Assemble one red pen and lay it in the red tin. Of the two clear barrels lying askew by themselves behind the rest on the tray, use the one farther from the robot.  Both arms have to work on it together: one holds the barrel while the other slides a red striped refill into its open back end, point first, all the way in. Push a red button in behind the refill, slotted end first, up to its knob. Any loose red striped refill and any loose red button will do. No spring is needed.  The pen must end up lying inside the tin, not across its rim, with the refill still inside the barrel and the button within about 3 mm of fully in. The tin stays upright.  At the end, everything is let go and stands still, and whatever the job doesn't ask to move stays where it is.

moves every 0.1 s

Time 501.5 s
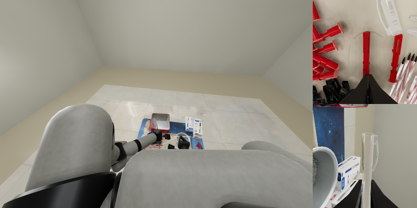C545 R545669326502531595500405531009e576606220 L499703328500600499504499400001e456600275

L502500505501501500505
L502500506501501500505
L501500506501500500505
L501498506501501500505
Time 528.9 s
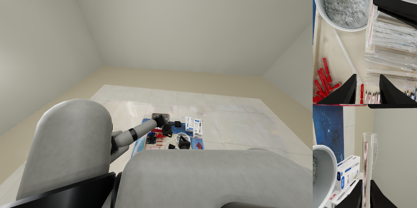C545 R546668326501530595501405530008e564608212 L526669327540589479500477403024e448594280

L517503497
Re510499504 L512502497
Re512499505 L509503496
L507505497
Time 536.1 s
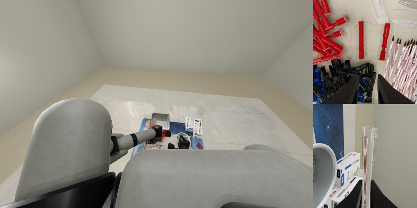C545 R546669327506531595500405531008e569608216 L499692328500600495503495400020e449594280

L503508504
L502507504
L502507504
L502506504
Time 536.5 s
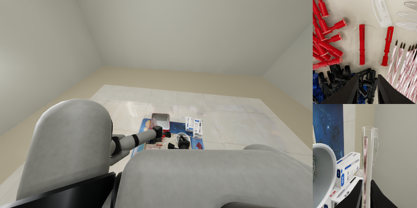C545 R546669327506531595500405531008e569608216 L499695328500600495503495400020e451595280

L502505503
L502504504
L501503504
L502502504
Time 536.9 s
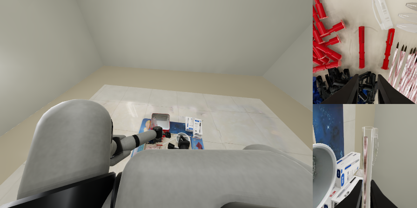C545 R546669327506531595500405531008e569608216 L499697328501600495503495400020e452595279

L502501504
L501500504
L501500504
L501500504
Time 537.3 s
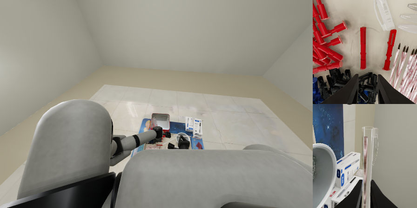C545 R546669327506531595500405531008e569608216 L500697329501600496503496400020e453596280

L501500502
hold
hold
L500506502500500500494
L499511502500500500494
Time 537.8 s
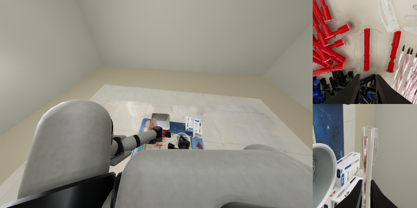C545 R546669327506531595500405531008e569608216 L499698330501600497503497400015e454596280

L499511501
L501509499
L502507500
L501507500
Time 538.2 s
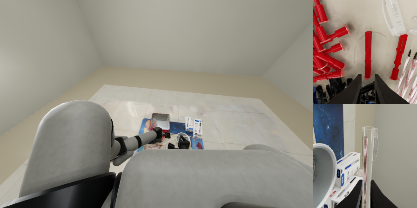C545 R546669327506531595500405531008e569608216 L499702330501600497503497400013e456597280

L501506500
L501505500
L501504500
L501503499
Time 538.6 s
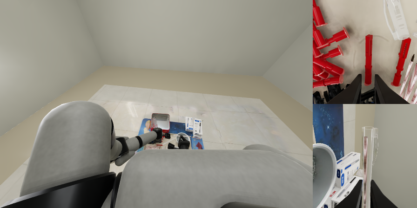C545 R546669327506531595500405531008e569608216 L499704330501600497503497400013e458598280

L500502500
hold
L500501500500500500492
L500501500500501500492
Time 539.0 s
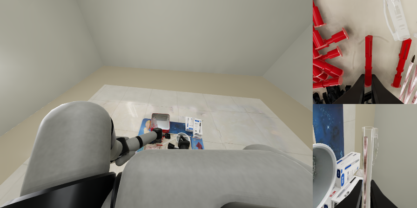C545 R546669327506531595500405531008e569608216 L499704330501600497503497400006e458598280

hold
hold
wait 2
L499500500500500500507
hold
